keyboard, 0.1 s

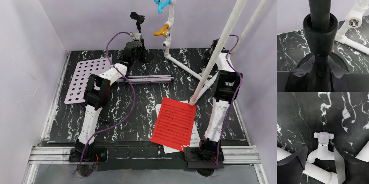R 434 901 730, 7 86 51, 95 10 -29, 49. L 27 791 785, 47 21 85, 87 -27 -42, 15. Camera 949, -2 86 52, 100 2 0

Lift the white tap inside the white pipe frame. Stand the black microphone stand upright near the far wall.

L> d1 f9 w11 i1 j2 x15
